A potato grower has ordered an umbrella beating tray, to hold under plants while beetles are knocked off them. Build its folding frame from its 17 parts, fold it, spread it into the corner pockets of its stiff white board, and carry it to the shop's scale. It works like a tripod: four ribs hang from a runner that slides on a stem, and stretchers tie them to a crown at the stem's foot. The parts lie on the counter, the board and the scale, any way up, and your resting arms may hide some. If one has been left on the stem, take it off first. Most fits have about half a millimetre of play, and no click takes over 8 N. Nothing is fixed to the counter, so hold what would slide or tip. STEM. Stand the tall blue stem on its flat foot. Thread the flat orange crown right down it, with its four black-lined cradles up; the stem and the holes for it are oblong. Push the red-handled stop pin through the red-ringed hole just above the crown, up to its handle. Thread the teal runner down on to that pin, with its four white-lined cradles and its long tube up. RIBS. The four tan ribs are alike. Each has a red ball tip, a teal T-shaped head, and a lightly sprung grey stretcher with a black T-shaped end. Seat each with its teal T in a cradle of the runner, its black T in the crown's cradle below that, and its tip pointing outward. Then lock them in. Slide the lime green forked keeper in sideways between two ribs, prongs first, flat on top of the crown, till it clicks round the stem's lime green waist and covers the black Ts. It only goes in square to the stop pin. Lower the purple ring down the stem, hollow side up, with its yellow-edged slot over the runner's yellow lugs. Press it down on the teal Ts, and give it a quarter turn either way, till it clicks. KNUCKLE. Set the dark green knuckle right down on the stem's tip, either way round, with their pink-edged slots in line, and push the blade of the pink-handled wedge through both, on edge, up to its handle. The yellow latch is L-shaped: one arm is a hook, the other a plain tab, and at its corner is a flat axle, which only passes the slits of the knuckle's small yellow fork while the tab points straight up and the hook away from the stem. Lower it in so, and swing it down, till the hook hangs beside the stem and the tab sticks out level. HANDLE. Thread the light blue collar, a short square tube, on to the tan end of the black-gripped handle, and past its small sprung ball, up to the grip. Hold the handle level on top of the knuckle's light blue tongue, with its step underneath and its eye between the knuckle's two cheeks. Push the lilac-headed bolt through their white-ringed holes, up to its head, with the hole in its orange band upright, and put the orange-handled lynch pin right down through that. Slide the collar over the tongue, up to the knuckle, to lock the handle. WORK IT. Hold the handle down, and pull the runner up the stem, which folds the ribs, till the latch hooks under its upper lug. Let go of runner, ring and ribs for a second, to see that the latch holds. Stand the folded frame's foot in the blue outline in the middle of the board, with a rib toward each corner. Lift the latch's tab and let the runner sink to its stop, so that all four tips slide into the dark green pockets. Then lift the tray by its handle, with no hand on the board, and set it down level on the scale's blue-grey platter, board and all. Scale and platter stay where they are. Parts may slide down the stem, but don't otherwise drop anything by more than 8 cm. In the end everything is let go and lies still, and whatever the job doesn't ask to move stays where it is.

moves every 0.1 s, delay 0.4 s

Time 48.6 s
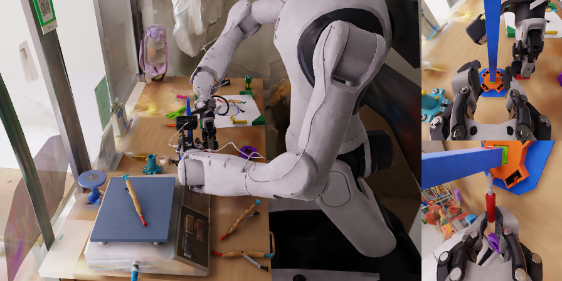C536 R501703510510571430490571570012e534610602 L483685505486526596599500515033e550637401

L499502507
L500501508
L500501508
L500501505
L500500503500501500467
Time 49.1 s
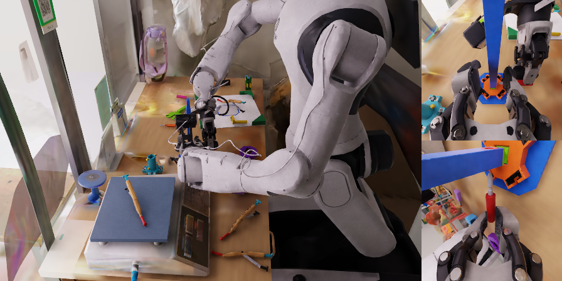C536 R500703509510571430490571570012e534610602 L482687509486526596599500515033e547637403

L500500501500501500467e495497499
L500500502500500500481
L500500501500500501487
L500500501500500501487
L500500500500500500487
